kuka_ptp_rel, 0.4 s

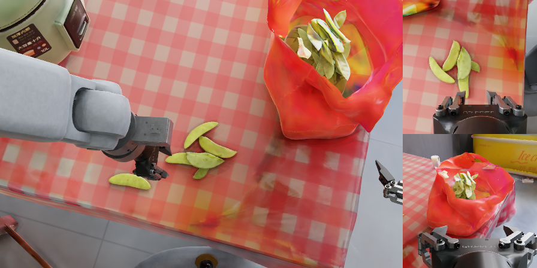R joints -121 73 71 136 21 -33 -38, 300 -338 177, 79 22 -58, 26 -96 -1, 102. L joints 137 60 -59 -118 -70 21 9, 305 79 62, -3 -29 -96, -99 11 0, 40. Camera 96 14 1021, 27 0 -96, 0 -100 0

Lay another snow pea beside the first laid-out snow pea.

L: PTP_REL {A1 2.07, A2 1.47, A3 -2.41, A4 2.26, A5 -2.05, A6 -0.20, A7 -0.44}
